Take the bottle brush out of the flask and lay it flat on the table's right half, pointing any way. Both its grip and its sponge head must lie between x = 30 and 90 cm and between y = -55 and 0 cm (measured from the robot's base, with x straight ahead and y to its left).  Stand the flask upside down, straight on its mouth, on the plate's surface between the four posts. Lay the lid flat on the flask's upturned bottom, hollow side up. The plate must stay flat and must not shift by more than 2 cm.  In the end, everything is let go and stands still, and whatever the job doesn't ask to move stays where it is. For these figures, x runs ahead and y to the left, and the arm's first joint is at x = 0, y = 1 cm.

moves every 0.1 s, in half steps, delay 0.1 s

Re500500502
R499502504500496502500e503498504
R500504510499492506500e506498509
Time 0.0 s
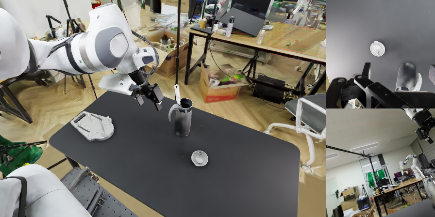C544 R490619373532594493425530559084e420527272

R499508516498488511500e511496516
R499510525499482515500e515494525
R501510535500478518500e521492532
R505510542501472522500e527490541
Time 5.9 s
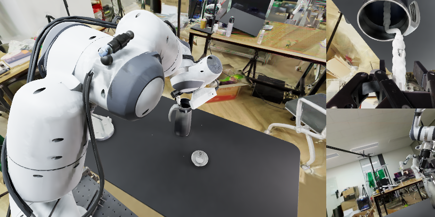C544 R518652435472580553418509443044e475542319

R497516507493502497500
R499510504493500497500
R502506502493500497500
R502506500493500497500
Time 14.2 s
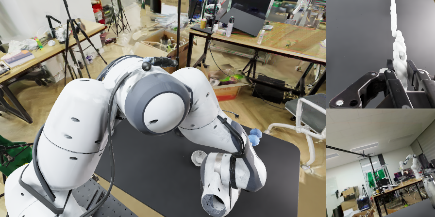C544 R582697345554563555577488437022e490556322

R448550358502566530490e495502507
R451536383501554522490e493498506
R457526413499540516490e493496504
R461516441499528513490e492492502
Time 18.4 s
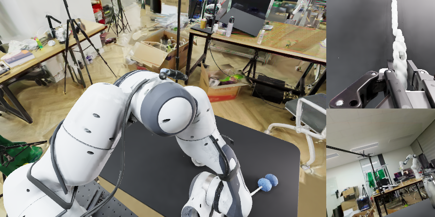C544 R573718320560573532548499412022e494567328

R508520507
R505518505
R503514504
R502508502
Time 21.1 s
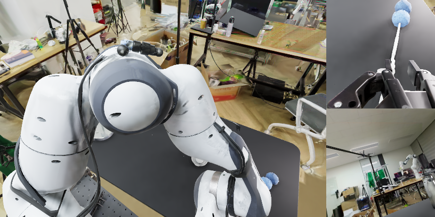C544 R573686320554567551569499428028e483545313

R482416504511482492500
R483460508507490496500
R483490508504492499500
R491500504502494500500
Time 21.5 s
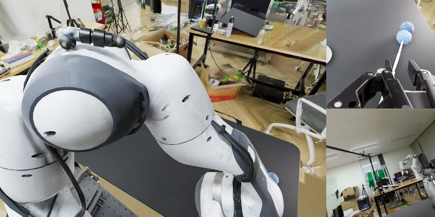C544 R572673320552562558575499434028e476536303

R495500503
hold
hold
R503498495
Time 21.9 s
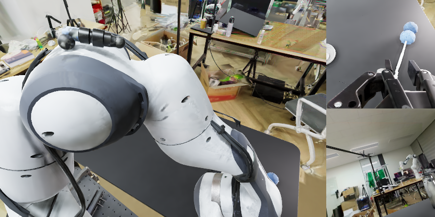C544 R571673321550562560576500435028e475536303

R503498495
R503498495
hold
hold
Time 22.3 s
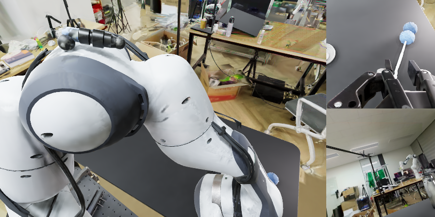C544 R571673320551562560576500436028e476536303

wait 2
R497504527502494500500e504504507
R483518595507476494500e514518530
R452538692514452491500e528536557
R405564787524430487500e543562591
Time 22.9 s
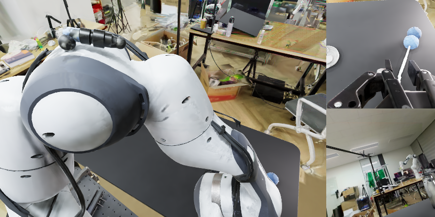C544 R569672327548558565581500441028e476537304

R419566729517444492500e542558583
R382582759525440491500e550580604
R338580783539436490500e550598614
R371564717533452491500e541582590
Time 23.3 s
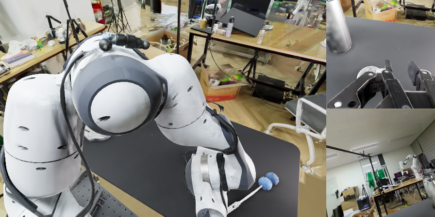C544 R552677366524545586596501473028e479542313

R336564722538452494500e536594597
R321550709542458497500e531598592
R367536654535472499500e524578568
R370534633531478502500e518576566
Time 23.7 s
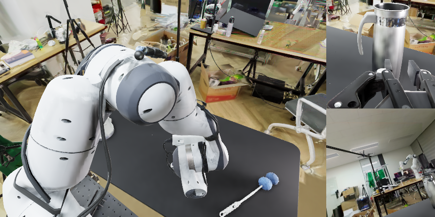C544 R525681400499524597600500501028e483552325

R409528592523486501500e515562550
R447524558517494503500e511546534
R478526531507500503500
R499526515
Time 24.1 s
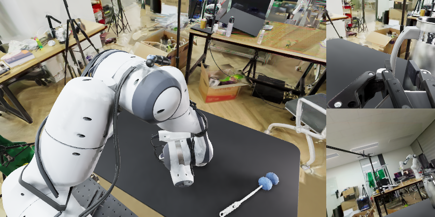C544 R510681414489511599599499511028e485559331

R506524509
R506524507
R504524507
R501524506
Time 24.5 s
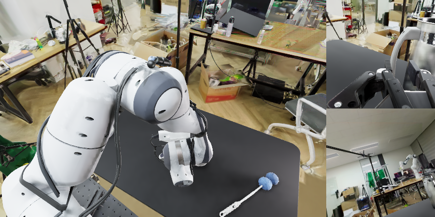C544 R510682414490510599599499510028e485560331

R497520507
R495512507
R497504505
hold
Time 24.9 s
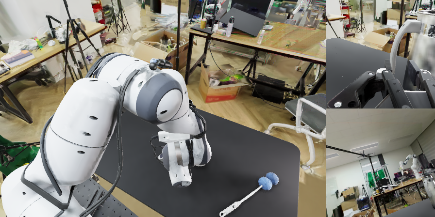C544 R510685415491511599600500509028e485562333

R502496500
R502496498
R502496498
R502496498
R502496498
R502496498
R502496498
R502496498
R502496498
R500508520511500502500
R496520542523500501500
R496530560531500502500
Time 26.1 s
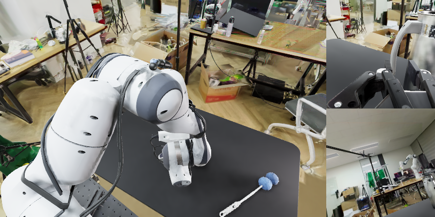C544 R510684416491509599600500509028e486563334

R493544567531500502500
R496550560529500500500
R499542545522500499500
R502532538518502498500
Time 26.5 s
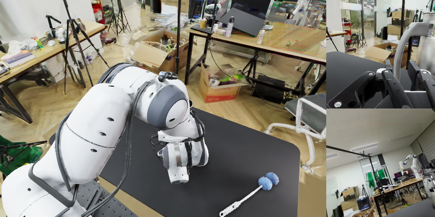C544 R508686425490496599600501510028e489572337

R503520534514502497500
R502514530512502498500
R500510529512502498500
R499512525510502498500
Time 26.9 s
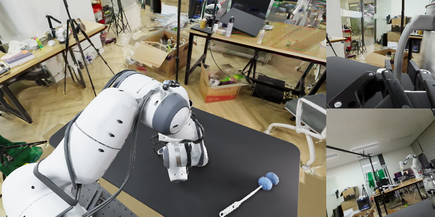C544 R509688429490490599600502510028e491579339

R499514523510502498500
R496514521510502498500
R498514519510502498500
R497514513508502498500
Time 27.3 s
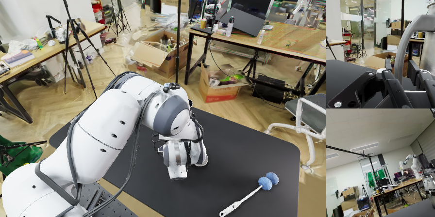C544 R509688432490487599600502510028e491581340

R497514507505502497500
R498514502
R498512502
R498512502
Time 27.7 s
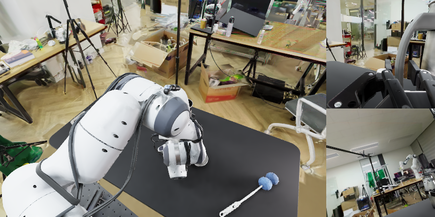C544 R509688434490486599600501510028e491583340

R498512500
R498510500
R500506500
hold
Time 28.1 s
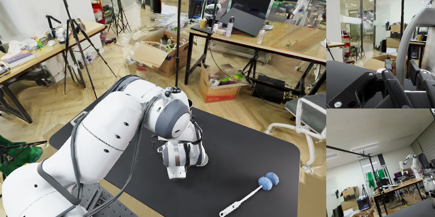C544 R508690434491485598600500509028e492584341

hold
R500496502
R498496500
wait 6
R500496500500498500472
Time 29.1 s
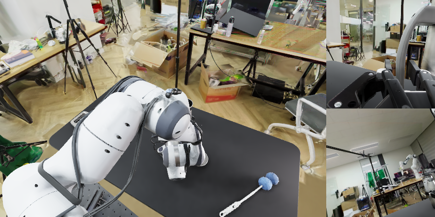C544 R508690434491484598600500509028e492585341

R500496500500498500472
R500496500500498500475
R498498498498498500484
R498498498498498500489
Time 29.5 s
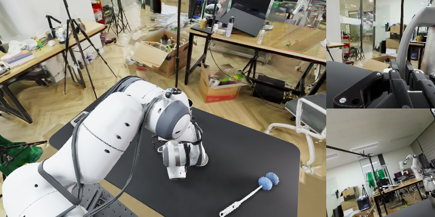C544 R509690434491484598600500509012e492585341

R498498498498498500489
R498498498498498500489
hold
R498452498
R498406498
R498360498
R498332498
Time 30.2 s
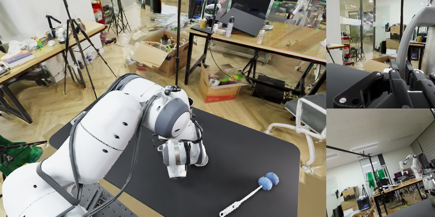C544 R509685434491484598600501509012e491581340

R493368495
R490414492
R486462491
R486492493
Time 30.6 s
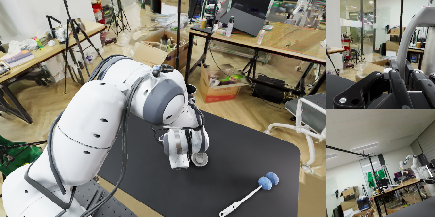C544 R510667434491485598600500509012e487565335

R489502496
R492500502
R497496505
R499494506
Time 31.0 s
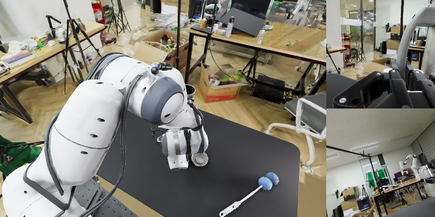C544 R508667433491486599600501509012e486564334

R499494504
R501494504
R503494504
R503496504
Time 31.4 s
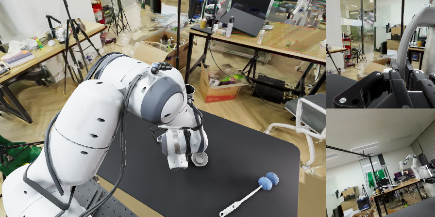C544 R508666433491486598600501510012e486564334

hold
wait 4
R500502500e500502502
R496504501501500496490e499504504
R489508504500500490490e496504509
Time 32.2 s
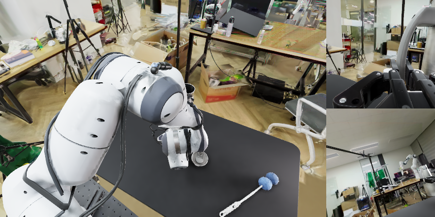C544 R508666434490485598600500510012e486564334

R481512508501498484490e491506514
R472518512499498476490e484510522
R462524516500496469490e477512527
R459530519500494461490e472516534
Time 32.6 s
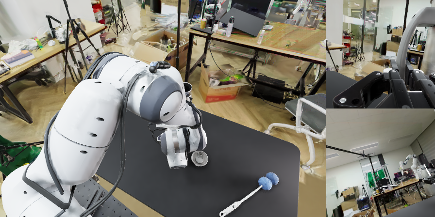C544 R506666435488486598599491510012e484564335

R453534522499494455490e467518539
R450538525502494449490e464522542
R446540527503492444490e458524545
R443542530505492438490e453526549
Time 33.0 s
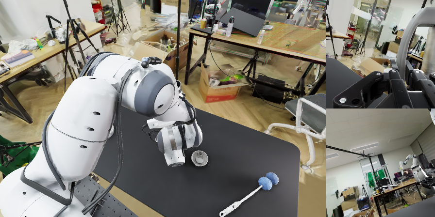C544 R498669438482489598594469514012e480565340

R439542531507490433490e447528550
R436542534510490429490e443528551
R432540535513488426490e437528550
R430540535515488423490e433530549
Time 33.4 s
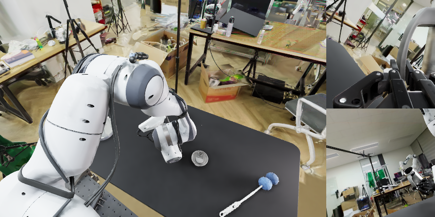C544 R487674442472493596577439518012e473567345

R425538534518486421490e426530548
R423538534522486418490e422532547
R421536535526484417490e419532543
R419532533529482414490e416534540
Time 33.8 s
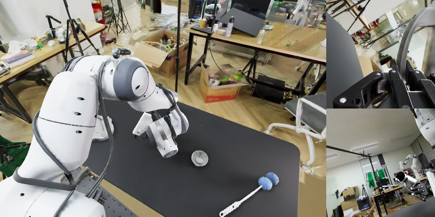C544 R474678446461499592544412518012e463569351

R417530534533480415490e414534536
R415526532537478415490e411534533
R413522532540476416490e408534529
R410518531544476417490e407534525
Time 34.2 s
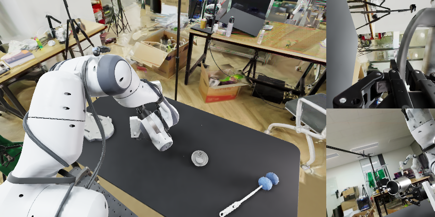C544 R459681450450504587501400506012e451571355

R408514531546474419490e406534520
R408512529549474422490e407532515
R408508527552472424490e408532511
R409506525552472428490e409532507
